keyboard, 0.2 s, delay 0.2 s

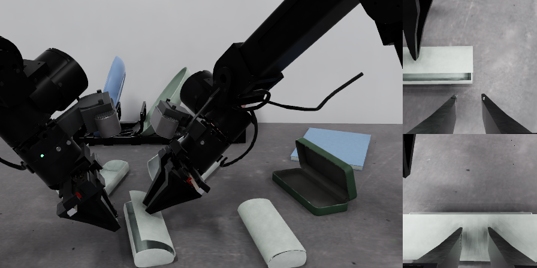R -72 317 617, -67 71 -19, -25 2 97, 25. L -117 289 523, 53 83 15, 26 1 -97, 25. Camera 368, 0 32 95, 100 0 0

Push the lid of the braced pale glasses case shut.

R> d1 r9 L> d1 s1
